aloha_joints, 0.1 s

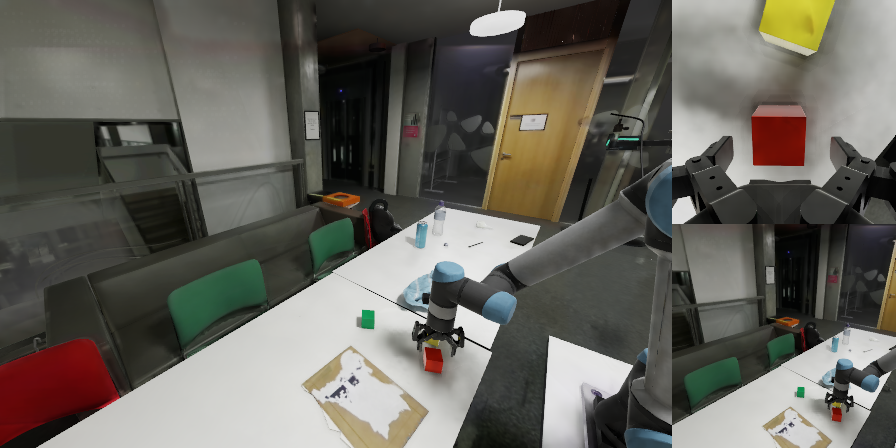R joints -189 -77 131 -143 -90 53, 438 69 64, 0 0 -100, -88 -48 0, 85. Camera 289 706 720, 61 -71 -36, -76 -65 -2
[-3.293, -1.348, 2.290, -2.504, -1.569, 0.920, 1.00]

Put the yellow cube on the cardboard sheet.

[-3.291, -1.360, 2.284, -2.492, -1.569, 0.922, 1.00]
